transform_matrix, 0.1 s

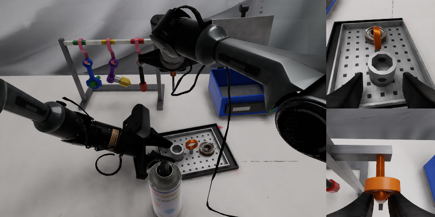R 533 -19 159, 67 -2 -74, -4 -100 -1, 15. L 341 3 30, 8 -86 -50, -100 -10 0, 47. Camera 16 -12 480, 73 4 -68, 1 -100 -5
right matrix: 0.740 -0.041 0.672 0.533 -0.034 -0.999 -0.023 -0.019 0.672 -0.006 -0.740 0.159; gripper: 0.015
left matrix: 0.054 -0.995 0.084 0.341 -0.500 -0.100 -0.861 0.003 0.865 0.004 -0.502 0.030; gripper: 0.047

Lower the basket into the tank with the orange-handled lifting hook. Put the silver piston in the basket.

right matrix: 0.737 -0.034 0.675 0.531 -0.031 -0.999 -0.016 -0.018 0.675 -0.009 -0.738 0.160; gripper: 0.005
left matrix: 0.050 -0.995 0.085 0.341 -0.494 -0.098 -0.864 0.013 0.868 0.002 -0.497 0.041; gripper: 0.048
